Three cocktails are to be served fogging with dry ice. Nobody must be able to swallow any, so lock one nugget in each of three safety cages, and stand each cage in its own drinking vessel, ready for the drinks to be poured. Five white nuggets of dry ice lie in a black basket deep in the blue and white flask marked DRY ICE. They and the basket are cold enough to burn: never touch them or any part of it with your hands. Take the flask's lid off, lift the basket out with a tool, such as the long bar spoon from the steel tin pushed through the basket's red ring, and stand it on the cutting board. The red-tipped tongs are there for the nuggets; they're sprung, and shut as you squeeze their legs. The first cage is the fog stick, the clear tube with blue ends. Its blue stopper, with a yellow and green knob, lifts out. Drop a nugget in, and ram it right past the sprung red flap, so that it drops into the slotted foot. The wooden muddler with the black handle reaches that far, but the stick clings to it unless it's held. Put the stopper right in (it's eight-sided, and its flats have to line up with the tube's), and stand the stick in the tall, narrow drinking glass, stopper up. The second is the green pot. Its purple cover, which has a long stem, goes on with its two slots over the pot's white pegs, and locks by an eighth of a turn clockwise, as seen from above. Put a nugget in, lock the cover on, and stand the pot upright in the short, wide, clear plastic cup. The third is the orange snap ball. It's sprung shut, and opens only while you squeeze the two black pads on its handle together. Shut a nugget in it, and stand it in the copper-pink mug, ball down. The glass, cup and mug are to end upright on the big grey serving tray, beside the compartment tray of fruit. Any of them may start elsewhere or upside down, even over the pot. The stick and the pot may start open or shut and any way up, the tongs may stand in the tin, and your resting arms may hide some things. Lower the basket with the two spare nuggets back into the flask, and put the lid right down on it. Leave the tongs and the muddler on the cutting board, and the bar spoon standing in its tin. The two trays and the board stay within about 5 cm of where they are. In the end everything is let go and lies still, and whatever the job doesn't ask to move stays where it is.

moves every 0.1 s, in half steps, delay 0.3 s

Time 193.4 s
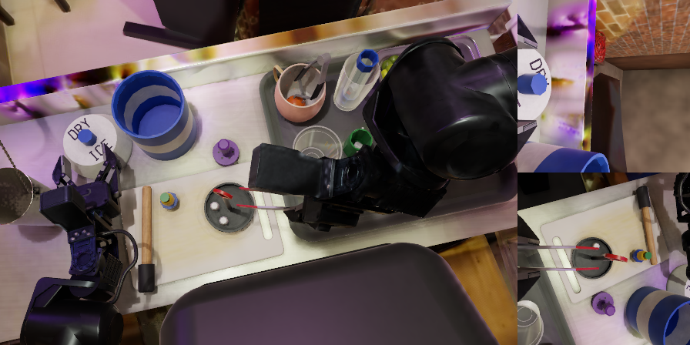C577 R511656273463593507515499599025e601574290 L421682300472526592596500529068e431645166

R479516502
R475514503
R481510503
R484510501
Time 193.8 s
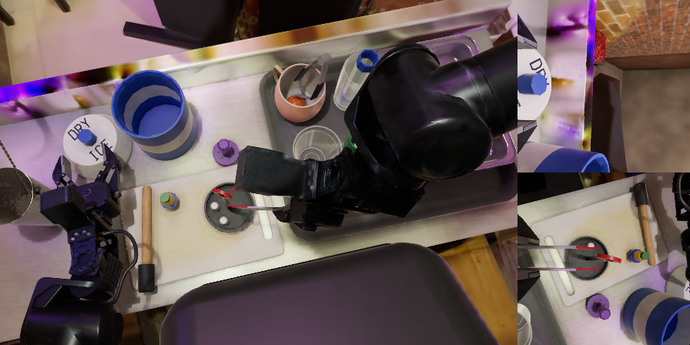C577 R507659273463593506515499599025e597576292 L421682300472526592596500529068e431645166

R481510503
R487508502
R496504499
R500502500498502500490
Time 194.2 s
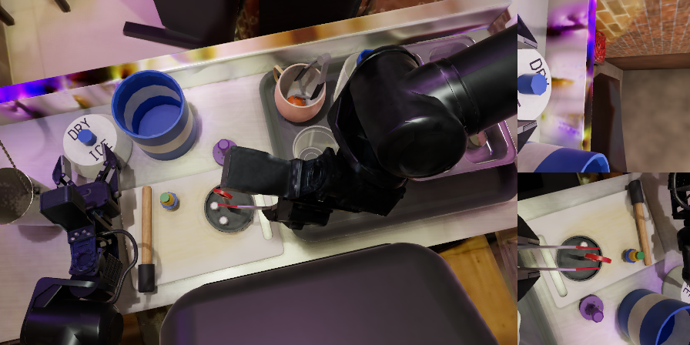C577 R503661274463593506515499599025e593577294 L421682300472526592596500529068e431645166

hold
R502502500500500500483
R502500500500500500486
R500500498500500500491
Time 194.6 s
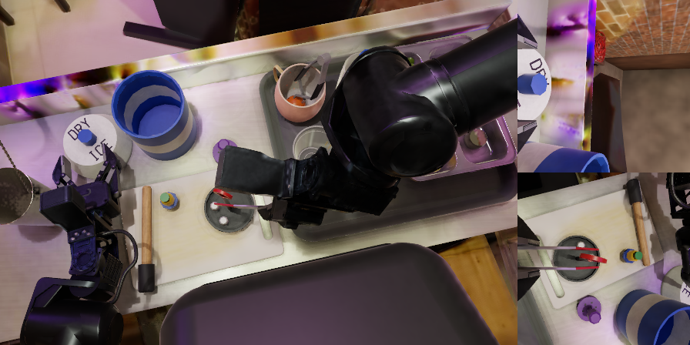C577 R502662274463593506515500599021e591577294 L421682300472526592596500529068e431645166

R500500498498500500491
R502500498498500500491
R502494500
R502486500
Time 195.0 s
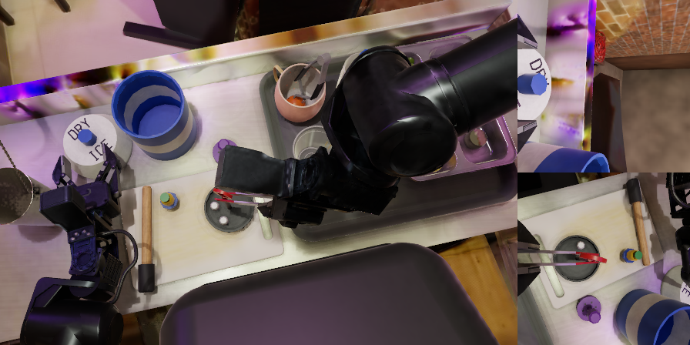C577 R502662274463593506515500599016e591577294 L421682300472526592596500529068e431645166

R500460502
R498436502
R497416508
R498408510
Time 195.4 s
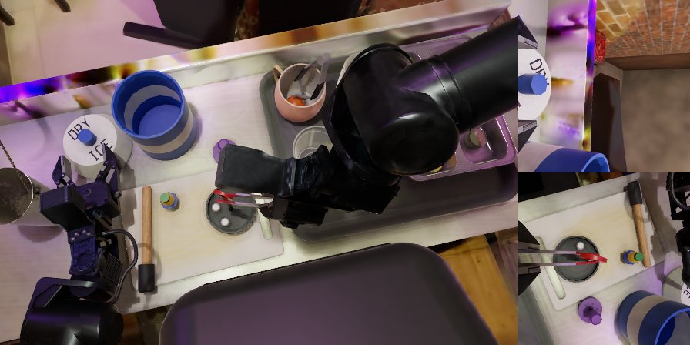C577 R503659273464593504515502599016e592574294 L421682300472526592596500529068e431645166

R496402509
R496402509
R494402511
R494402511
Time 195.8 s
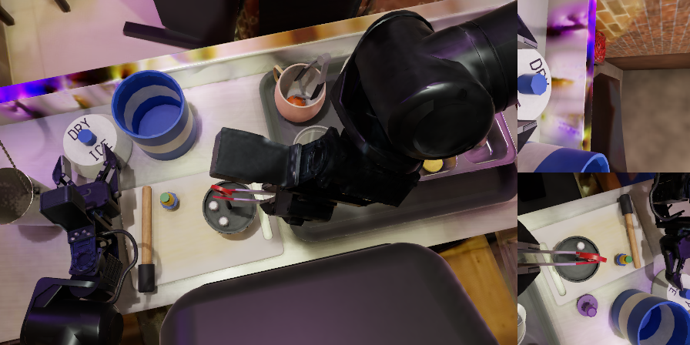C577 R503642273464593503515502599016e593564291 L421682300472526592596500529068e431645166

R496422509
R496442509
R499470506
R497486506
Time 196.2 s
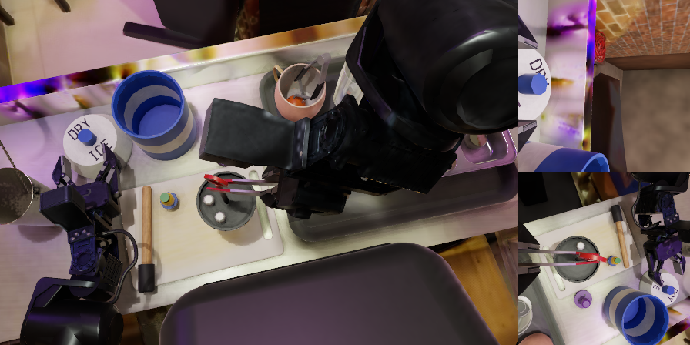C577 R502625273464593504515501599016e594554288 L421682300472526592596500529068e431645166

R500496502
hold
hold
hold
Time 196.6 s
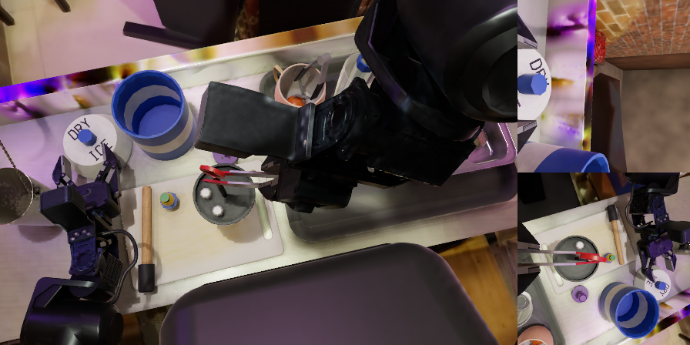C577 R502621274463593505515500599016e594551287 L421682300472526592596500529068e431645166

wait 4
R493498507e494498501
R477494524502498502490e482500509
R456492549506496503490e464504518
R437490568506496503490e447510525
R424492580504494503490e431514530
R416494588e423520530
R418498589502498502490e418524527
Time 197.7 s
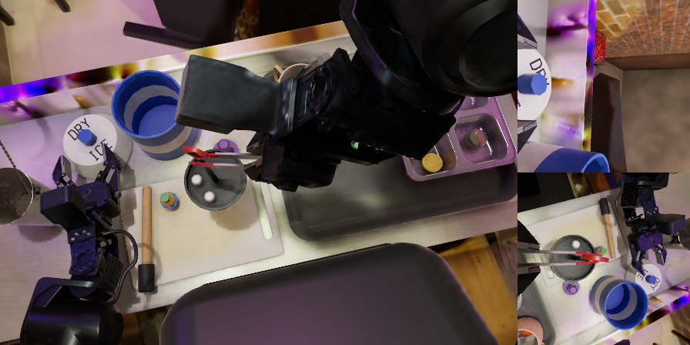C577 R495619283461592507513498599016e588552289 L421682300472526592596500529068e431645166

R423504585500500500490e416528523
R433510575496504497490e417530519
R442514562494506497490e422530514
R454516548492506497490e435528508
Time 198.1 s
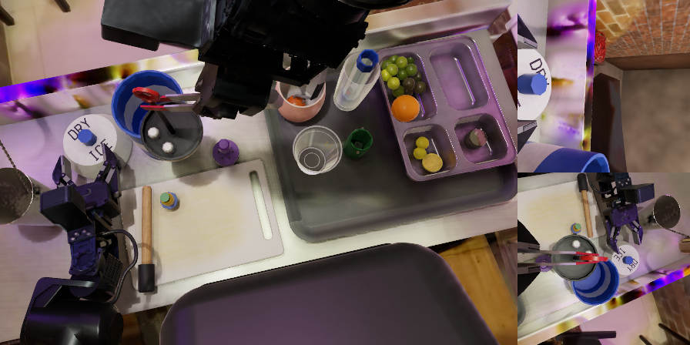C577 R479618302460591508511496599016e574555294 L421682300472526592596500529068e431645166

R467516535494504497490e448524505
R480512519e467516502
R491508504e486508501
R496504499
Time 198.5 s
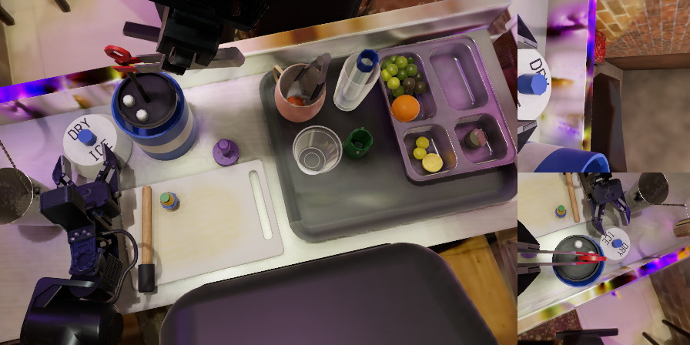C577 R470620313463593507515499599016e562560296 L421682300472526592596500529068e431645166

hold
hold
hold
R500508500498502498490
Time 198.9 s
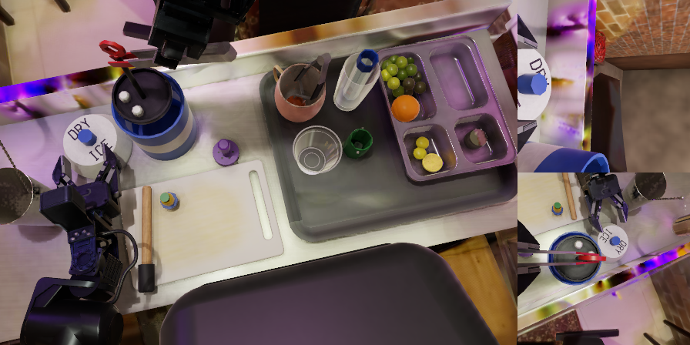C577 R469621314463593506515499599016e559561296 L421682300472526592596500529068e431645166

R500516500
R500526500
R498532498e502492498
R500530498e503488496
R508526503
R504528503
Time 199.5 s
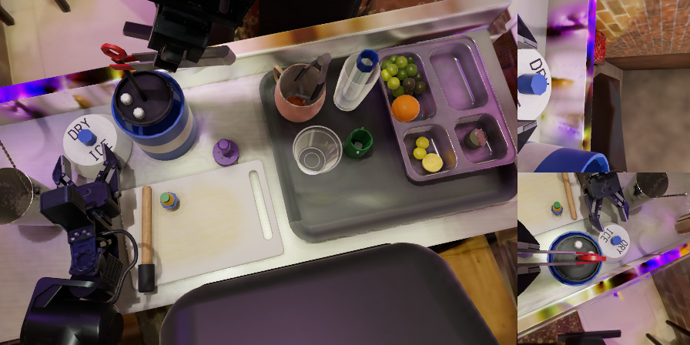C577 R468625313463593505516501599016e559562296 L421682300472526592596500529068e431645166

R502532500
R504530501
R504530501
R502532500
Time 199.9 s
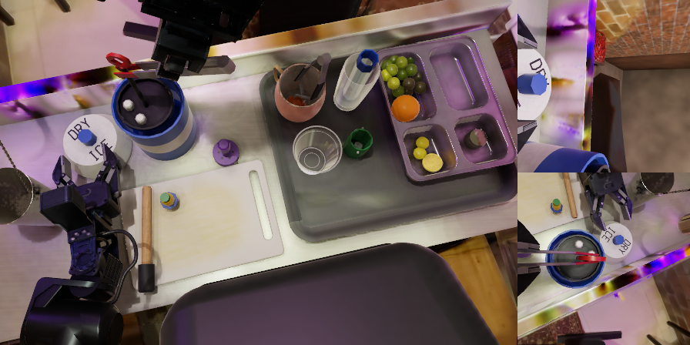C577 R469630313463593506516500599016e559563296 L421682300472526592596500529068e431645166

R502534500
R502530500
R504530499
R504530501
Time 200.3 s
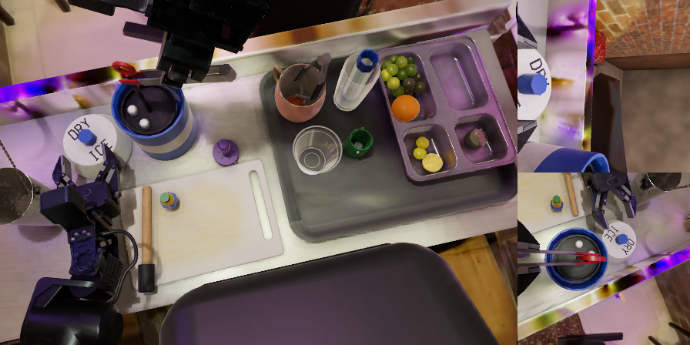C577 R469636314463593506516500599016e559566297 L421682300472526592596500529068e431645166

R504534501
R502530500
R502530498
R502530500
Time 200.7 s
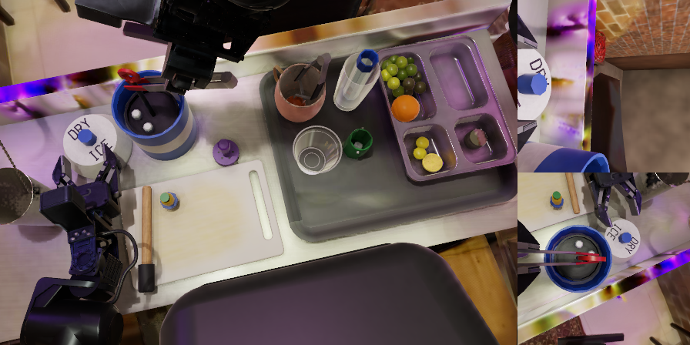C577 R469641314463593506516500599016e560569298 L421682300472526592596500529068e431645166

R502534498
R502530498
R502530498
R502530500
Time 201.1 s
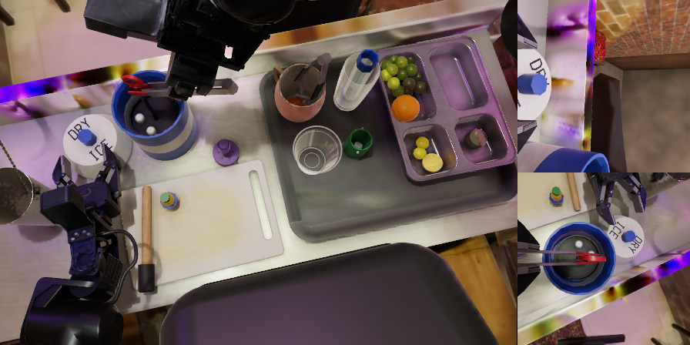C577 R469646314463593506516500599016e560572298 L421682300472526592596500529068e431645166

R502534498
R502530498
R503530496
R501530496
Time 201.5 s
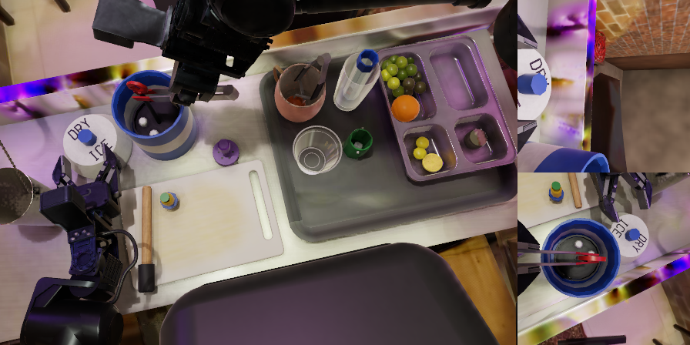C577 R469652314463593506516500599016e560575299 L421682300472526592596500529068e431645166

R501534496
R502530498
R502528498
R500526498
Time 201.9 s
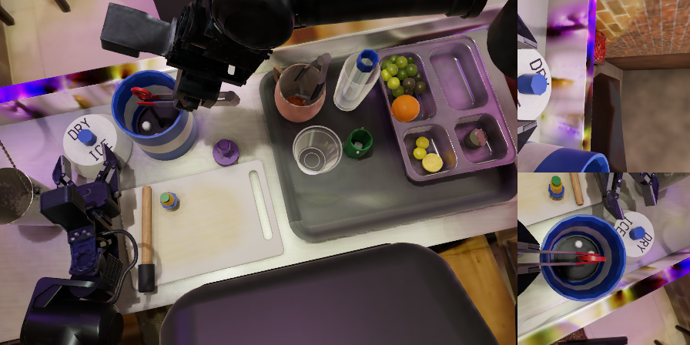C577 R469657314463593506516500599016e560578299 L421682300472526592596500529068e431645166

R500518498
R500508498
R502506500500500498514
R502506500500500498506
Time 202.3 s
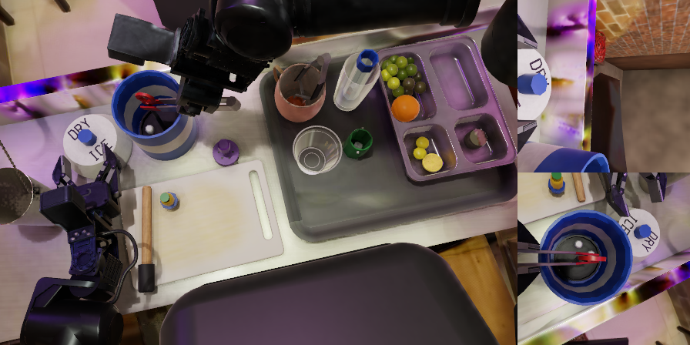C577 R469661314463593506516500599016e559580299 L421682300472526592596500529068e431645166

R502506498
R504506499
R504506499
R502504498
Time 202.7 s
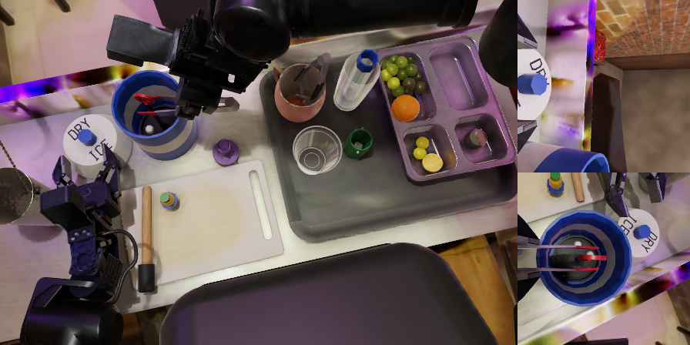C577 R469661314463593506516500599026e559581299 L421682300472526592596500529068e431645166

R515494497500500498506
R525486495
R537470497
R543462498
R543444496
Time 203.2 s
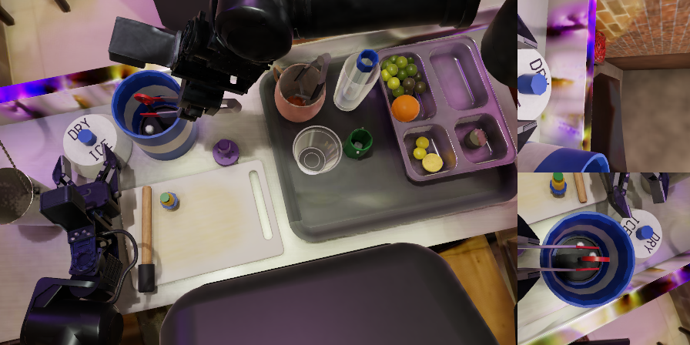C577 R471661313464593506516500599026e561580299 L421682300472526592596500529068e431645166

R542430494502498502500
R551420487507496505500e571470491
R567420478509496506500
R575422471511496508500
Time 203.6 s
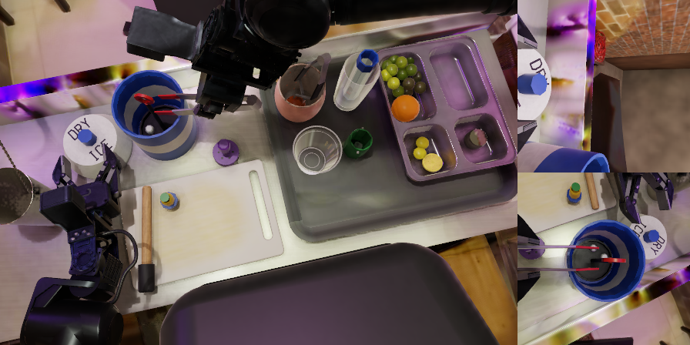C577 R479651311464593505515500599026e571575298 L421682300472526592596500529068e431645166

R576422473513496506500
R578422472511496506500
R576422473511496508500
R563436479509498506500
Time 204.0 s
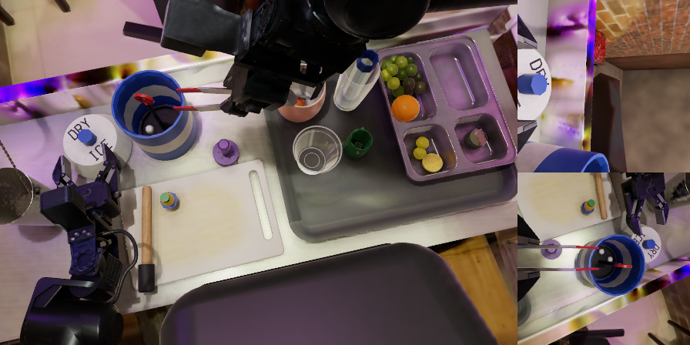C577 R493635305460591510512494599026e587569294 L421682300472526592596500529068e431645166

R548452484509498504500
R524476492
R509492498
hold
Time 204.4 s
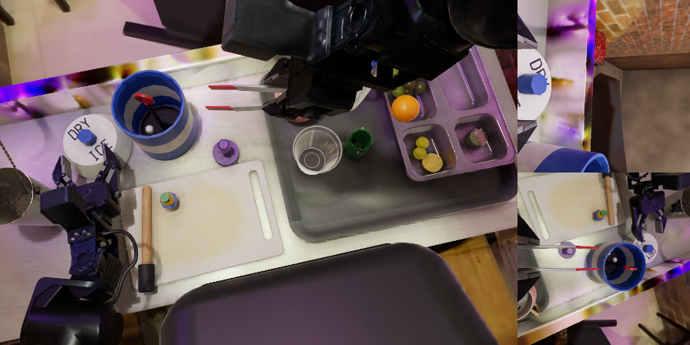C577 R505622301456588515510489599026e601565288 L421682300472526592596500529068e431645166

hold
R488524479497494504500e499514504
R454568430494480511500e494542513
R434600374488468518500e488566520
R449584369485470516500e489562516
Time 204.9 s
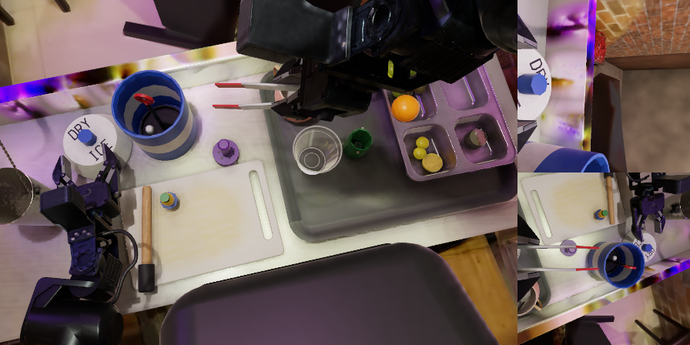C577 R505622300453587516509487599026e603566287 L421682300472526592596500529068e431645166

R481542425489484506500e495534507
R496514479496496501500
R498504498
hold
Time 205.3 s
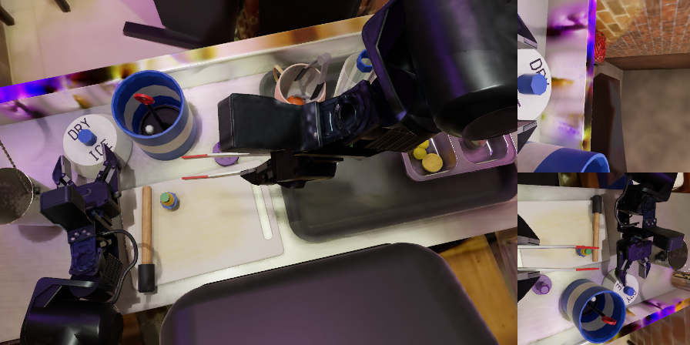C577 R495636280443582501493494600026e602574289 L421682300472526592596500529068e431645166

hold
R494508501e498504502
R479528504497500506500e489512506
R460556509494502509500e479522512
R453588503491502506500e464534518
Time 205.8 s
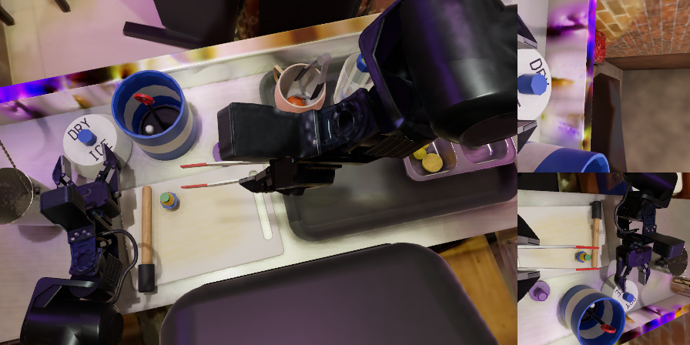C577 R495636280443582501493494600026e601576290 L421682300472526592596500529068e431645166

R450612495491498506500e455542522
R455632481490494508500e452548519
R468646464493488507500e450552517
R488650443493482505500e451554513
